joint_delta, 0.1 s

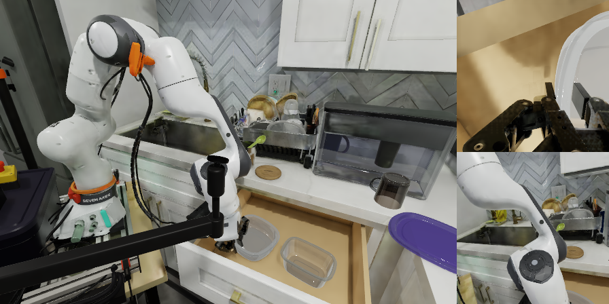R joints -32 24 -7 -136 61 162 -22, 375 -327 74, 25 7 -97, 93 25 26, 26. Camera 110 -771 664, 42 80 -42, 89 -46 0

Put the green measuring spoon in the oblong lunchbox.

R500496498497495498504499
